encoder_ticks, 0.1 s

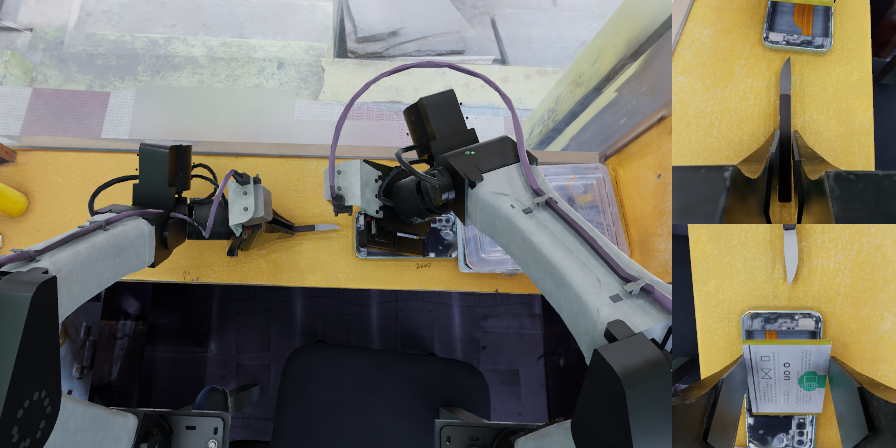R joints 21 105 70 -43 -33 -67, 312 -62 51, -3 57 -82, 100 4 -1, 64. L joints -5 104 43 -1 67 57, 305 79 31, 11 -93 -35, -99 -13 4, 10. Camera 130 -2 703, 27 1 -96, 3 -100 0
2286,3238,2844,1558,1674,1281,64,1990,3231,2538,2039,2806,2700,10

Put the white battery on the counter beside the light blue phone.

2334,3235,2898,1498,1739,1328,53,2071,3171,2476,2051,2807,2703,0
